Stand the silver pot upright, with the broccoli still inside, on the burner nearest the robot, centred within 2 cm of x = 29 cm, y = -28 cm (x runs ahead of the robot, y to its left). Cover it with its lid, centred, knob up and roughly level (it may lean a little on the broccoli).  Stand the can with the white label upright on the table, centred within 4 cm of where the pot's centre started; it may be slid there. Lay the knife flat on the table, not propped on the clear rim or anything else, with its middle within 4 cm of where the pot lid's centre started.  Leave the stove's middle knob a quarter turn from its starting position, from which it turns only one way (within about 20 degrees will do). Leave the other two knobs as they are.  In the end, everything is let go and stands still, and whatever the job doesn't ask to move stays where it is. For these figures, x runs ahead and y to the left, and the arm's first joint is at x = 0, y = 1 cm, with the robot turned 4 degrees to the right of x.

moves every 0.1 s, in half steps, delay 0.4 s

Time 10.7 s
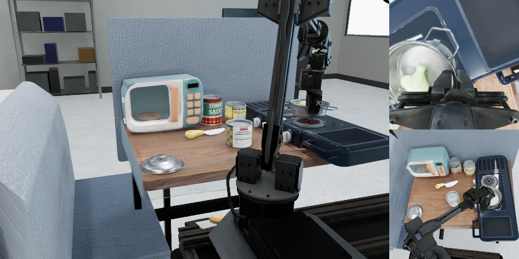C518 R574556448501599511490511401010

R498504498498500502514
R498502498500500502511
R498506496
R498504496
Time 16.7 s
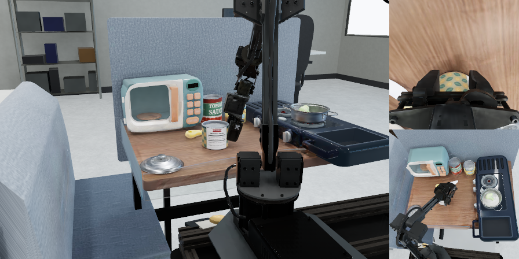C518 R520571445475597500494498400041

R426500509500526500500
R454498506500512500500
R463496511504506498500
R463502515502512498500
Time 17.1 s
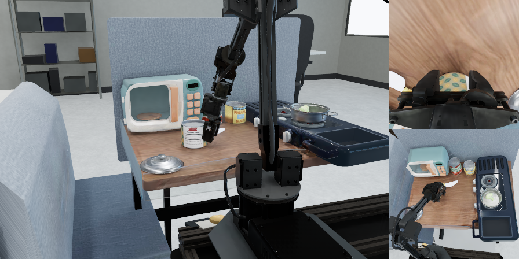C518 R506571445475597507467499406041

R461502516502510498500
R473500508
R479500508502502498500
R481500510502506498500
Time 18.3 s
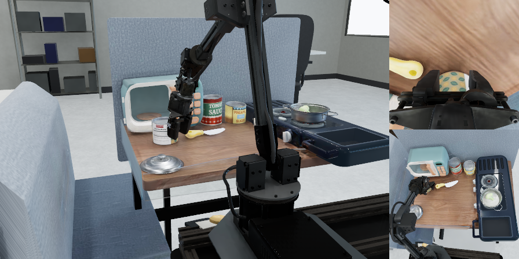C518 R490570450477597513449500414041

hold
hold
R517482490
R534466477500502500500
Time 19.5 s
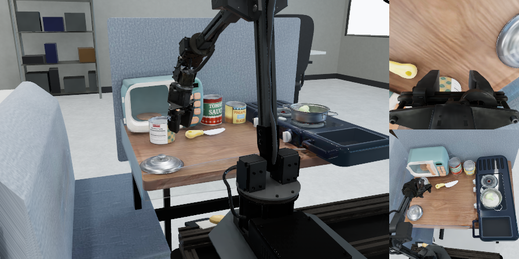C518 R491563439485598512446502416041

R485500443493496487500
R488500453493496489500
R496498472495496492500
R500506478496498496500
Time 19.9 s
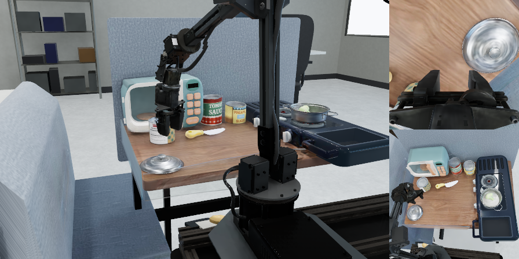C518 R486562427494600506446501416038

R502510480
R502510480
R500508482498498498500
R501508484
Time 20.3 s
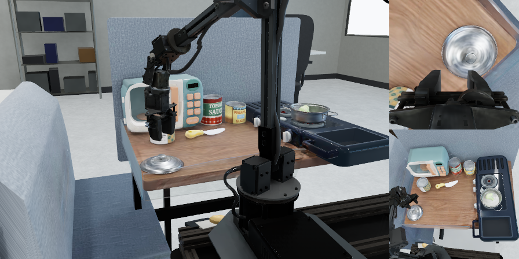C518 R484562421498600503447501415037

R499508484
R499508486
R499506488
R501502494
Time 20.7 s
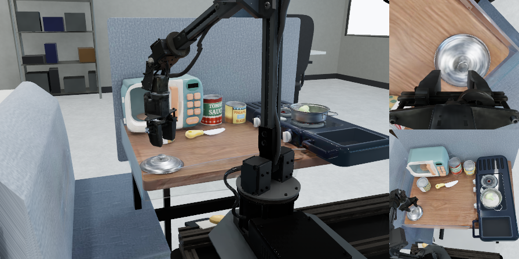C518 R484564417500600500448500415037

hold
hold
hold
R502510498500500498500
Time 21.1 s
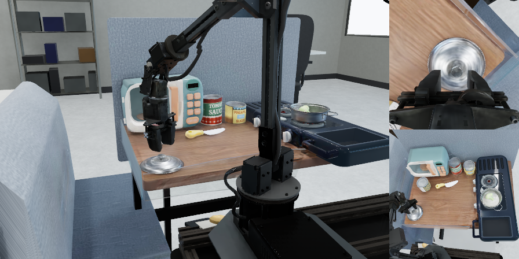C518 R484566415501600500448500415037

R502520496
R502522496
R502520496
R502516496498500496500
R502516496
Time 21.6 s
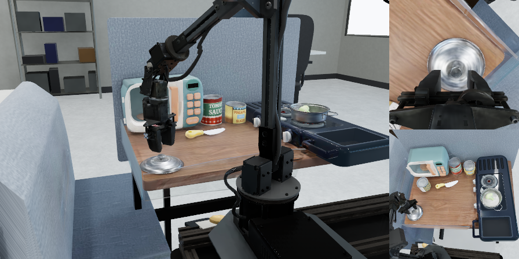C518 R484567415500600501447501415037

R502516498
R504518498
R504514498
R502508500498500498464
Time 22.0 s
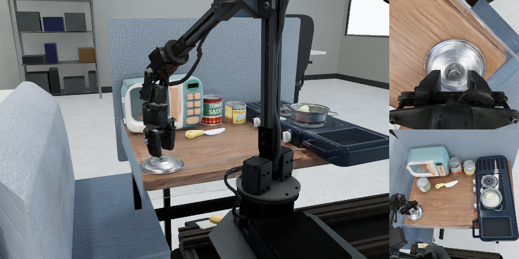C518 R484569415500600501447501415037

R502504500498500500464
R502504500500500500478
R502504500500500500485
R502502500500500500485
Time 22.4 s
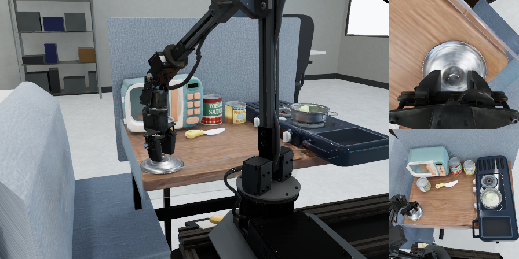C518 R484571414501600500447501415023

R500502500500500500485
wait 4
R506470503
R513436507
R529412513502502500490
R542398524502506502490
R559422531502518502490
R563448534504528502490
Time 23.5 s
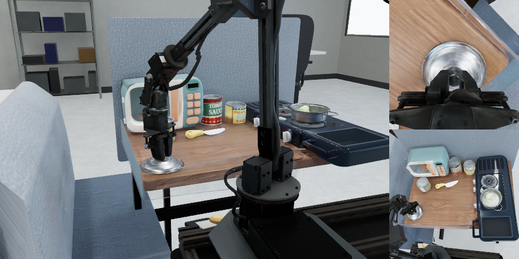C518 R485569414502600499447500415017

R561466527500526498490
R563472529500524498490
R569478530500526500490
R575478533500528500490
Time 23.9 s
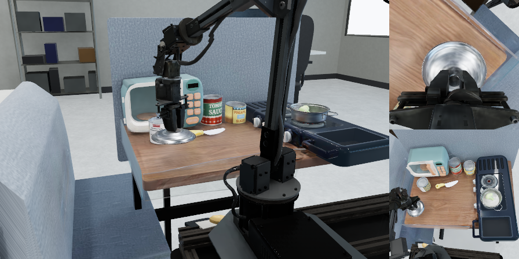C518 R494555419500600500439500420017

R548482520500518498490
R548484520500518498490
R558482525500522500490
R571482530498528500490
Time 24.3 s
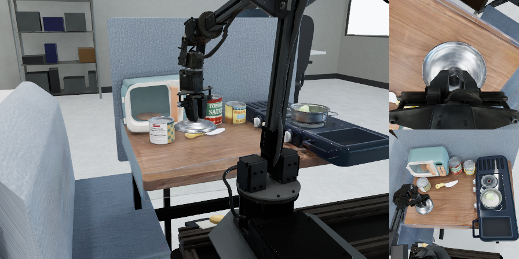C518 R506552425500600500427500431017

R550486518498520498490
R548486516498518500490
R558486523498522500490
R573484530498528500490
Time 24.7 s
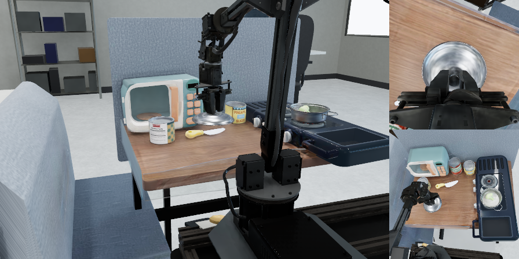C518 R516549430500600503418502442017

R550488516496518500490
R548488516496518500490
R556486523496522498490
R569484530498526500490
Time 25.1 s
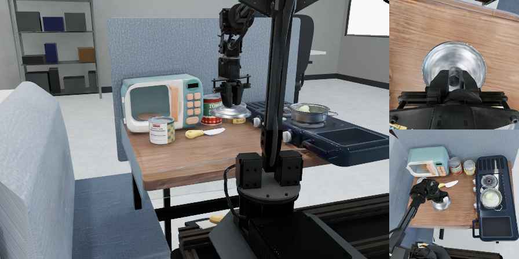C518 R526547435500600503411502454017

R547490514496518500490
R547490514498518500490
R558484521498522500490
R571484526498526500490
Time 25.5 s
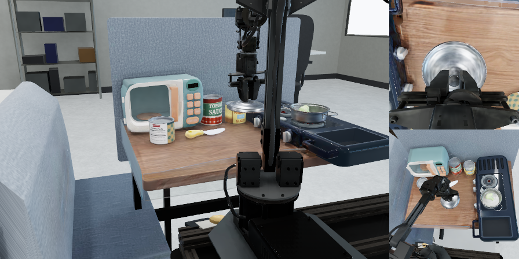C518 R536545440501600503406502467017

R549490514496518500490
R545490514496516500490
R556488521496520500490
R569486526498524500490
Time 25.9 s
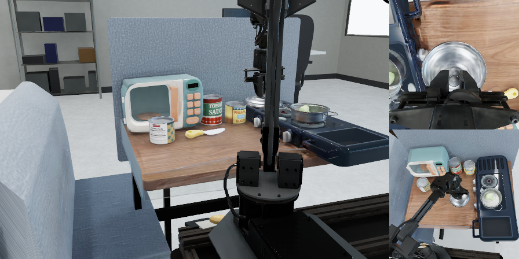C518 R546544445501600503402502479017

R549492512496518500490
R548496516496514500490
R552494523496516500490
R557498527498518500490
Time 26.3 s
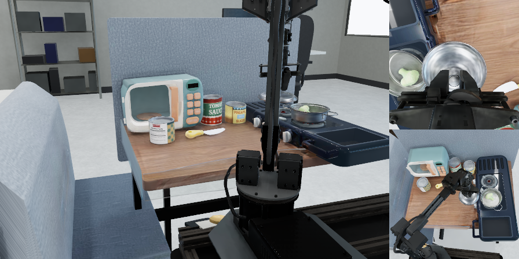C518 R556542450501600503401502490017

R543500512496514500490
R533502509496506500490
R527500512
R527502512
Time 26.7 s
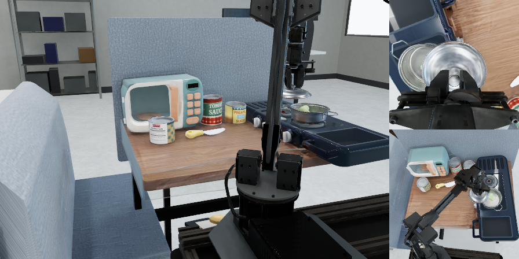C518 R565542455502600503400502499017

R523502508
R518500504
R512498501
R510500497
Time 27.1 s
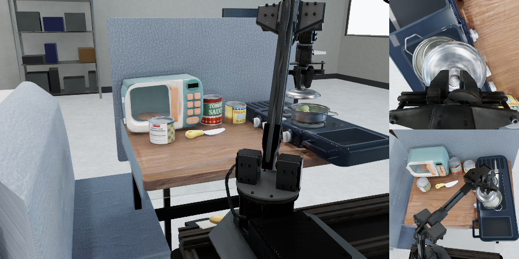C518 R571543458502600503400501503017

R509504493
R510506495500500500490
R510508495
R505504493
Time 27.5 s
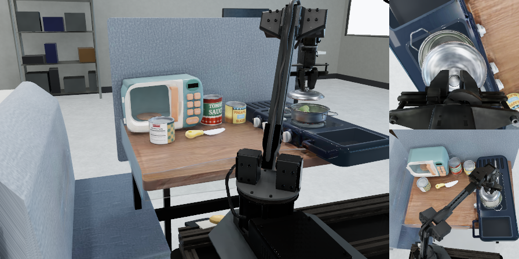C518 R573544460501600503400501504017

R504498498
R502496498
R502496496
R502494498
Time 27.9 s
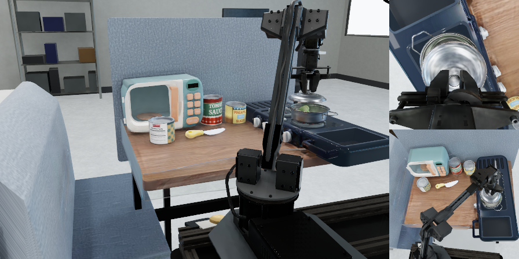C518 R574546459501600501400501504017

R502494498
R502494498
R502498496
hold
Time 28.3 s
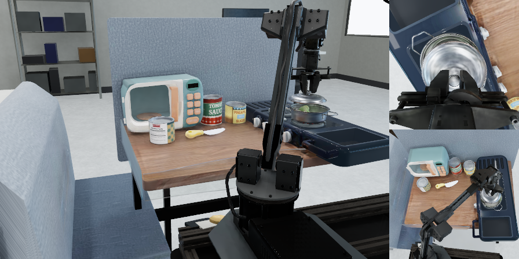C518 R574546459501600501400501504017

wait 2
R504504498
R506508497
R508512497
R508516497
R504510500
R504510500
R504514502
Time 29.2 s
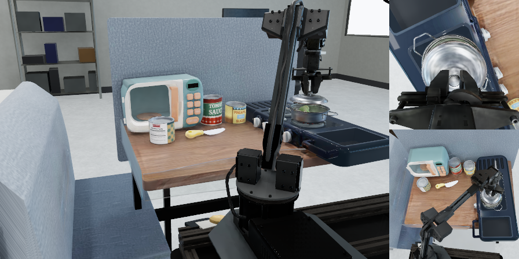C518 R575547458500600501400500504017

R502516500
R502516500
R502508502502500498519
R500504502502500498519
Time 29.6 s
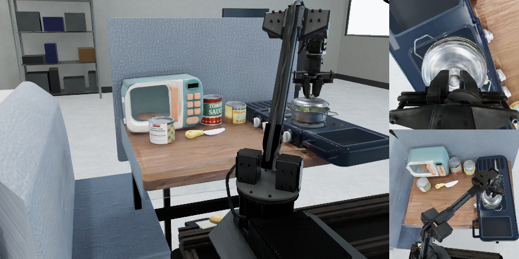C518 R576549458501600501400501504017

R500502502500500500515
hold
hold
hold
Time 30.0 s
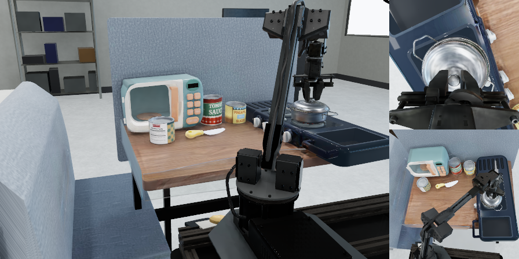C518 R576551458501600501400501504032

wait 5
R496476500
R490454503
R471462509501516494500
R455484512501530490500
R439496517501530490500
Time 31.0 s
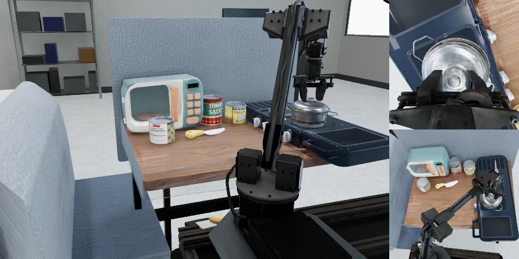C518 R576550458501600502400501504034

R430500520501528490500
R431502518501530488500
R433506518501530488500
R432510520501528488500
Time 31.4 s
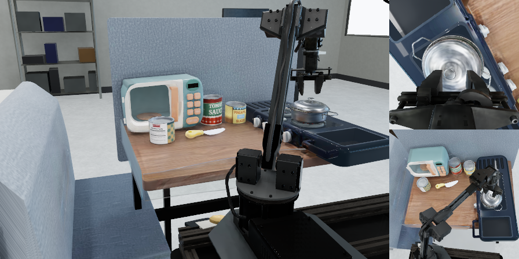C518 R571546459506600499403506522034

R432514520501528488500
R429518518499530490500
R431520516497530490500
R435526514493530489500
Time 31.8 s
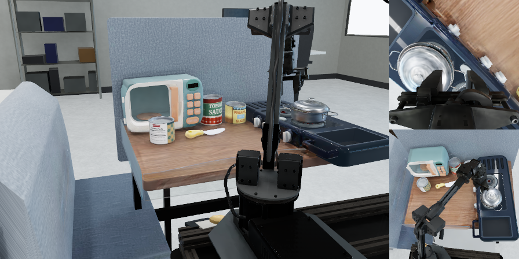C518 R559547462515599496412515546034

R439534513493530489500
R451536510493532491496
R463540507491532491500
R482546504489532491500
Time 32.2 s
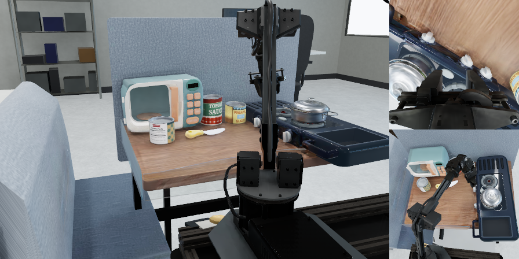C518 R547550466522597493428521566034

R496554500489532491500
R506554499491528493500
R510546497491524495500
R510538497494520497500
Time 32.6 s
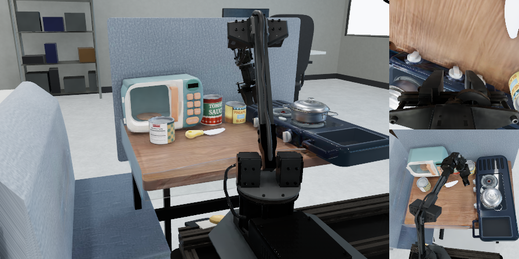C518 R541557468525595483447528580031

R506524497494512499500
R510518497496506498500
R510518497
R512516497
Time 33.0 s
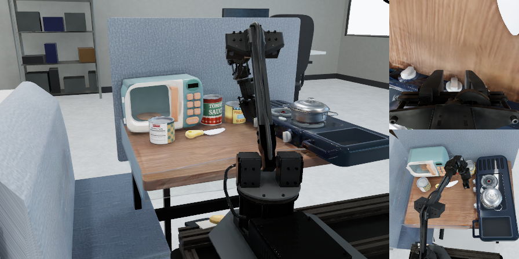C518 R541566468526593475462533586031

R512514497
R512516495
R510516499
R510516499
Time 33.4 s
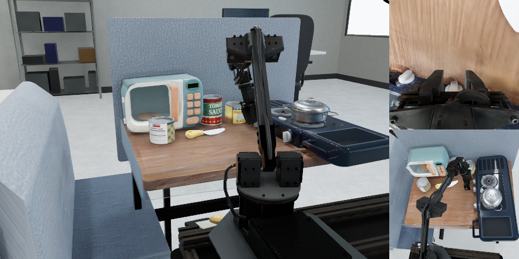C518 R542568467525593472464535586031

R506512499
R504506500
R502504502
R500504502
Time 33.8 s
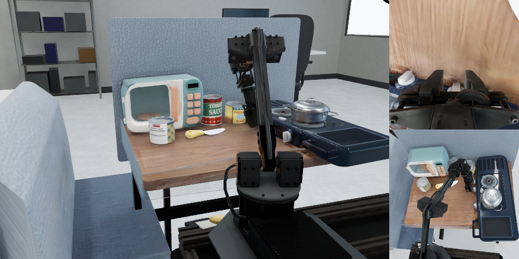C518 R544571467525592471465536586031

hold
hold
hold
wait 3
R508500503502500502500
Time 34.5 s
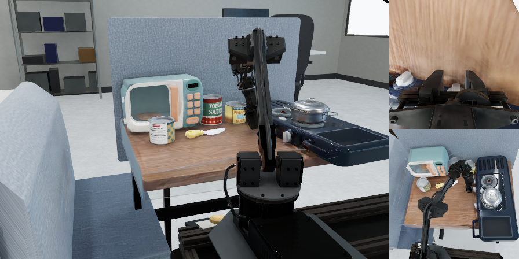C518 R544571466525592471465536586031

R513500507
R515500509
R512500505502500500500
R508498499
R506498497498500500500
R504496500498500500470
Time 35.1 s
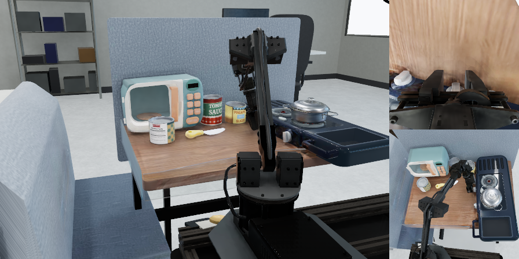C518 R546572467525593472466535587031

R504498500498500500470
R504496498498502500482
R502496498500502500487
R502496500500502500487
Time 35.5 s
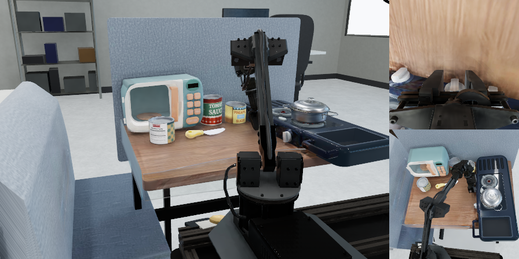C518 R547573468525593474464534587019

R502498498498502500487
R500496502515502507490
R498496504531504511490
R502498500537502515490
R502494500537500515490
R502494500535502513490
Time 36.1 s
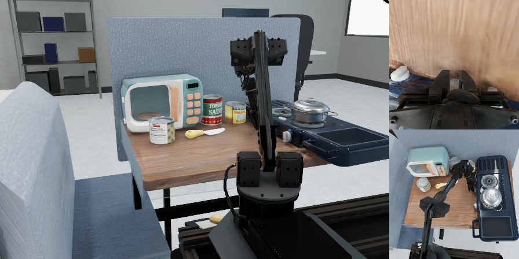C518 R547572468525593474464534587014

R502494500535502513490
R502496500537502515490
R502496500537502515490
R502494500537502515490
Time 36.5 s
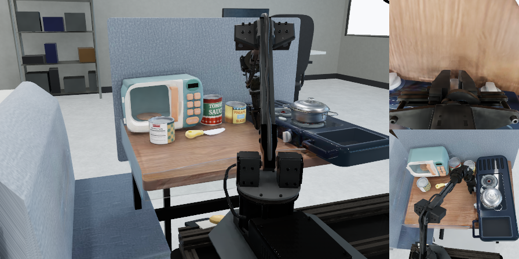C518 R547573468516599498462508592014

R500494500537502515490
R502496498535502515490
R502496498535502513490
R502496498535504513490
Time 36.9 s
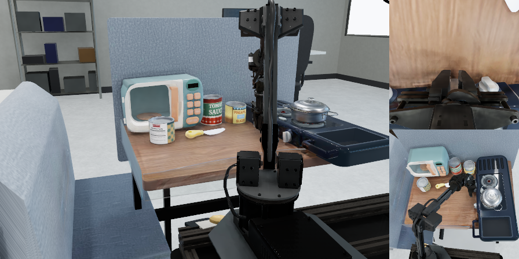C518 R547573468506597524462480590014

R502498498535504515490
R502500498521504508490
R502500496506504503490
hold
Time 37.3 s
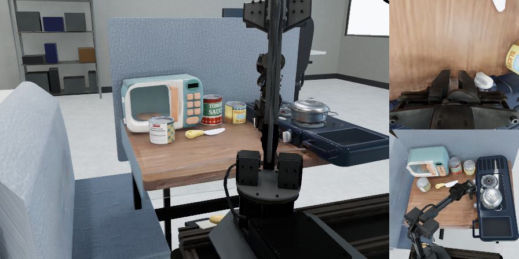C518 R546573469496588548465454582014

hold
hold
R500502498
R500500500
